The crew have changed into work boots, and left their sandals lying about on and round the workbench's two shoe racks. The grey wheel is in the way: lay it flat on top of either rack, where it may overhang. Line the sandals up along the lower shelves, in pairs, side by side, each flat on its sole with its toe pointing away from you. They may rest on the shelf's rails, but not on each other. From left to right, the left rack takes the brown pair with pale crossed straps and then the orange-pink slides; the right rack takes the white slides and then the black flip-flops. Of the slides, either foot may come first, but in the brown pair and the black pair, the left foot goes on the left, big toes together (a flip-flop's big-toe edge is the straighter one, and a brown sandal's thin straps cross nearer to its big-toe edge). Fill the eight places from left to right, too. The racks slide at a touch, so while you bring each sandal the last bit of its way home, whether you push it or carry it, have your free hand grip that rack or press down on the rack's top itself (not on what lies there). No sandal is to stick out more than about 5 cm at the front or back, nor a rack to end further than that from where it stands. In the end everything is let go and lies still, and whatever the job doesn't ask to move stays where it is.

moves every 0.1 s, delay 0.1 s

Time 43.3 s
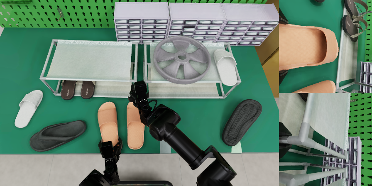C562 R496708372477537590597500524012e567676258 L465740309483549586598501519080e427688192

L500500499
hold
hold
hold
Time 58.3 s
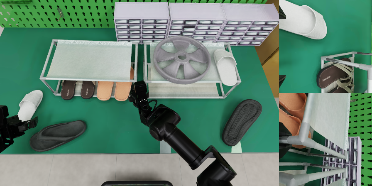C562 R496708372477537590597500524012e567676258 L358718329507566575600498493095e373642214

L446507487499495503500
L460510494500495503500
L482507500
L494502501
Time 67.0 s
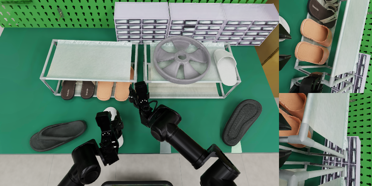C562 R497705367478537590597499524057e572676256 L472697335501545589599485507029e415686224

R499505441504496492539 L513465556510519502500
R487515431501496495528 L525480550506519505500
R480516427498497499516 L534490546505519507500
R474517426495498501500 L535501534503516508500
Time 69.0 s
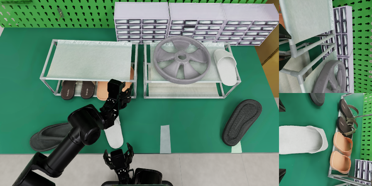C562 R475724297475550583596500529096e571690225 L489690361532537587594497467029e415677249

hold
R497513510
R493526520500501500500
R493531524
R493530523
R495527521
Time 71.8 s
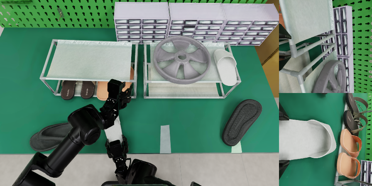C562 R471740309476551583596500528072e565690230 L489690361532537587594497467029e415677249

R524466501501502501490
R539466504503504502490
R559478503502507500490 L512507495500498500500
R567485501501507500490 L524515490499496499500
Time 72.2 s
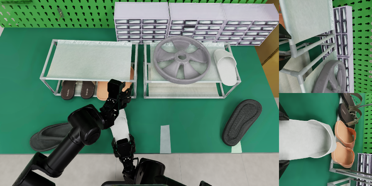C562 R486730309480550584597500523072e577687228 L489691361530537588595498469029e418678249

R571491502501507500490 L540525489499497500500
R572493504500508500490 L544528494500497502500
R568496507499507500490 L540526504500498502500
R565495511498506500490 L531520514501500502500
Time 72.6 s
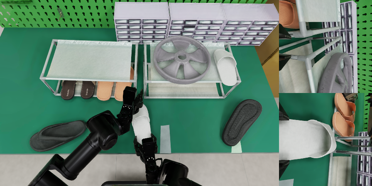C562 R514730310489552585599500513072e594682223 L505701359525538589596499473029e429681250

R549496517498505500490 L517514524
R534494523499504501490e512491500 L511511527
R515494516e503498500 L506508526e511487521
R506495508 L505506522e508486520
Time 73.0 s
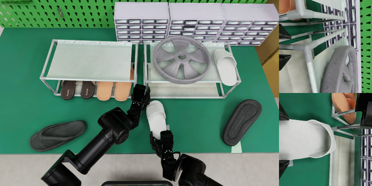C562 R530729317494555583600500507072e603677222 L511707368526537589596500473029e437679255

R498497501 L502502514501500501472
R498496501 L501499506500500500472
R498496502 L501498501500500500482
R498495502 L499498501500499500489
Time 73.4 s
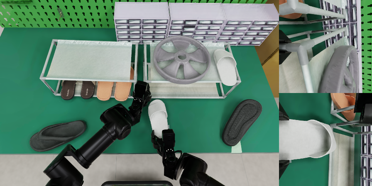C562 R530730317494555583600500507072e603676222 L512708371525537589596501473012e438677259

R498496502 L499498501500499500489
R498497501 L500498501500500500489
R499498501 L500498501
L499498501
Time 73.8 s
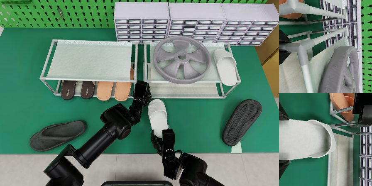C562 R529729317494555584600500507072e602677222 L512708371525538589596501473012e438677259

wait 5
R499500517
R499500534
R501498550
R502498555
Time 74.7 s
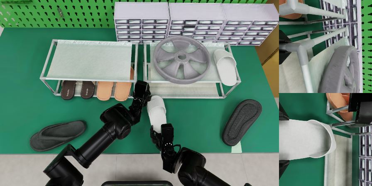C562 R528729327493555583600501508072e599678228 L511708371525538589596501473012e438677259

R502498558
R503499558500501499490
R503500557
R502500557
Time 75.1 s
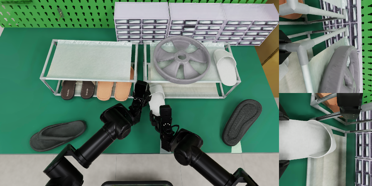C562 R528730349493555583600501508072e590678241 L511708371525538589596501473012e438677259

R502504555
R502506553499501500490e467495533
R503509544
R502510535
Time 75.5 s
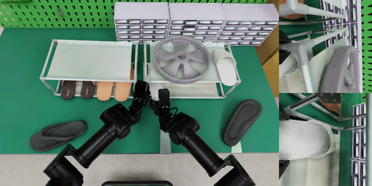C562 R528732369493555583600501508072e579676253 L511708371525538589596501473012e438677259

R503513525501501499490
R501514519
R501511508499500500514
R501505502499500500512
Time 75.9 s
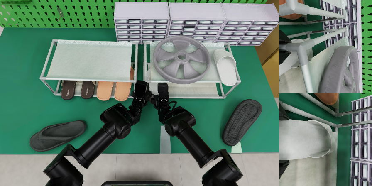C562 R528737377494555583600500507072e572675259 L511708372525538589596501473012e438677259

R501501500500500500511
R501502500
R501503499
R501503499
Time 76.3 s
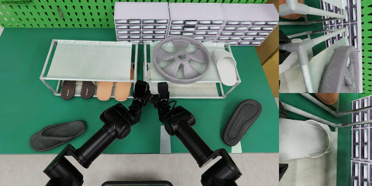C562 R528737378494554584600500507083e571675259 L511708372525538589596501473012e438677259

hold
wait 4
R501491485
R501482471
R515471465499502501513
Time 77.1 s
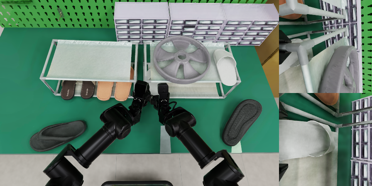C562 R529733372494555584600500507083e577675255 L511708372525538589596501473012e438677259

R528464466497503502513
R545456475497505502510
R553453481498506503500
R559452487499506502500
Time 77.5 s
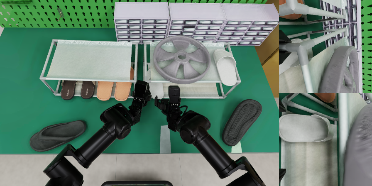C562 R543718361497559581600505500096e594673246 L511708372525538589596501473012e438677259

R562453490500505501500
R563453493502504499500
R564455494503503498500e535477479
R563456495505502497500e533475478
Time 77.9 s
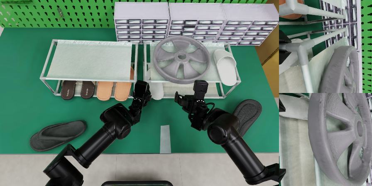C562 R567700358501558581600505495096e610663239 L511708372525538589596501473012e438677259

R563457497506501497500
R564458499507500496500
R565458500507500495500
R563463502507499494500
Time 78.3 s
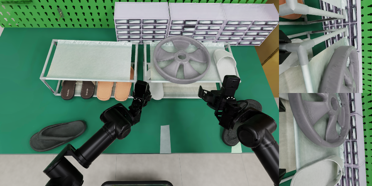C562 R591683358502550587600502496096e621652231 L511708372525538589596501473012e438677259

R562467504508498494500
R551482508506498495500
R540495511505499496500
R520501508e498505501
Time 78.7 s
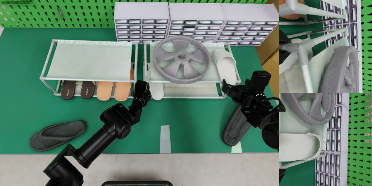C562 R611674362502541591600496500096e627643227 L511708372525538589596501473012e438677259

R507500503
R500499500
hold
hold
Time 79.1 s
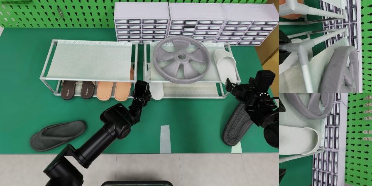C562 R613675362502540591600495500096e626645228 L511708372525538589596501473012e438677259

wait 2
R501513510499500502500
R501526520499500503500
R500532525499501504500
R499528525500501504500
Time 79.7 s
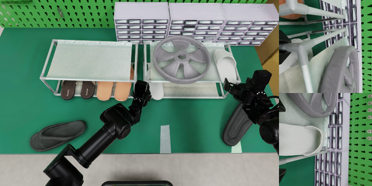C562 R614683368501542591600498499096e622650232 L511708372525538589596501473012e438677259

R499523523
R499521520
R499511512500500500460
R499503505500500500460
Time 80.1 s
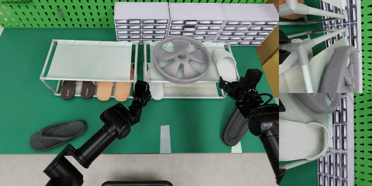C562 R613692375501542591600500499089e617655238 L511708372525538589596501473012e438677259

R500498502501500500460
R500500501500500500460
R500500500500500500460
R500500500500500500460
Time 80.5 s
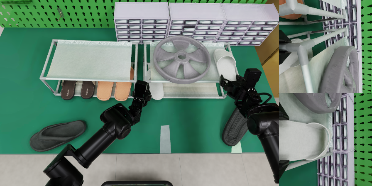C562 R613691375501541591600500499073e617655239 L511708372525538589596501473012e438677259

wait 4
R499486497
R498472493501500500490
R495467477504500500490
R491473461504500500490
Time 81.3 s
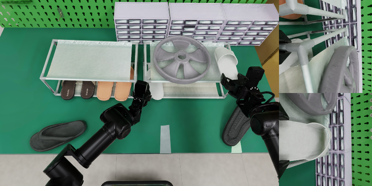C562 R612682372501539592600501499073e621651233 L511708372525538589596501473012e438677259

R485490443502500499490
R481498435
R477511432499500499490
R475515434499501499490e504489446
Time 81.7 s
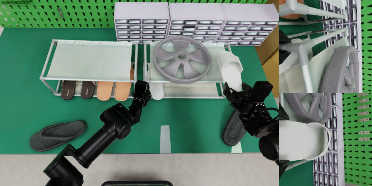C562 R606676351502534594600501497073e627644214 L511708372525538589596501473012e438677259

R467521431e493509442
R462523429499500500490
R458527438499499500490
R453529448500498501490
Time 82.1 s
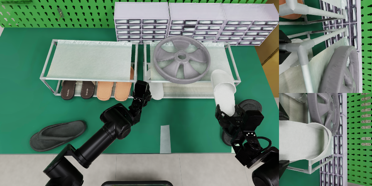C562 R593683326503533594600499497073e625646197 L511708372525538589596501473012e438677259

R447538460498498502490
R446545469495498502490e484526493
R444546481495498501490e480537503
R444546489496499501490
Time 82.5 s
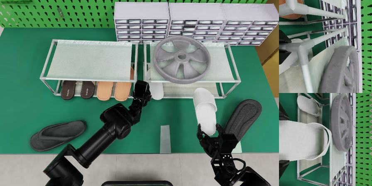C562 R573700312501537593600499500073e618655191 L511708372525538589596501473012e438677259

R447547500496499502490
R451547507495499502490
R465536515496499501490
R476527520496500501490
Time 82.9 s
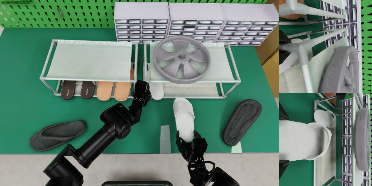C562 R555718313499543590600500501073e608670194 L511708372525538589596501473012e438677259

R489512515
R495502507
hold
hold
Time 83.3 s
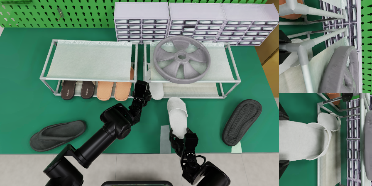C562 R552721317499544590600500501073e603676199 L511708372525538589596501473012e438677259

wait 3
R501506516
R501512533500499500490
R500511549502499501490
R500508556
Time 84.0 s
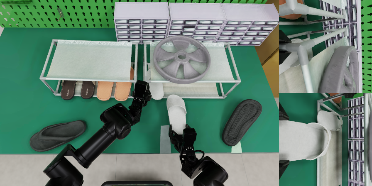C562 R552726327498545589600501502073e599679206 L511708372525538589596501473012e438677259

R501505559
R501503560
R501502560
R500502559
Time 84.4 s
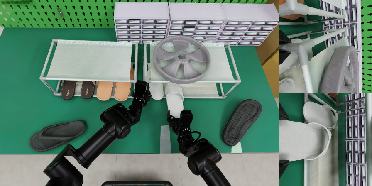C562 R552729349498544590600501502072e590683223 L511708372525538589596501473012e438677259

R500504558
R500505556
R500506548
R500507539
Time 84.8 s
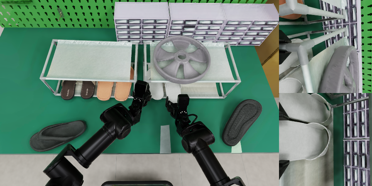C562 R552733370498544590600501502072e581683240 L511708372525538589596501473012e438677259

R500511528
R500513521501500500490
R500508511501500500514
R499502504501500500512
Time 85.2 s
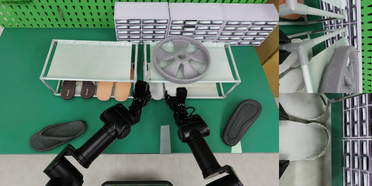C562 R552737378498543590600501501073e575681248 L511708372525538589596501473012e438677259

R499500501500500500510
hold
hold
hold
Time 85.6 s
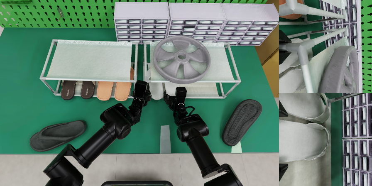C562 R551737379498543590600501501083e574680249 L511708372525538589596501473012e438677259

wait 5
L500500500500500500517
L500500500500500500517
L500501500500500500515
L500506498499500501505
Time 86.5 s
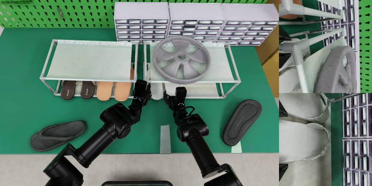C562 R551737379498543590600501501083e574680249 L511706372525536590596500473027e438676259

L500506498
L500505498
L500504498
L501502499
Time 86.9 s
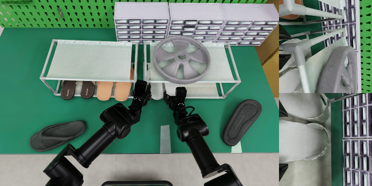C562 R551737379498543590600501501083e574680249 L511707372525537590596501473027e438677259

L500501499
L495494485500500500540
L490487470500500500540
L474487463501507500540
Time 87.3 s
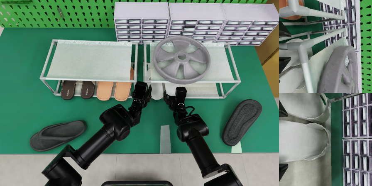C562 R551737379498543590600501501083e574680249 L510705366525538589596501473057e431677256

L460489463502513500540
L441496469502516503534
L438498472501519504522
L431500477500518505509
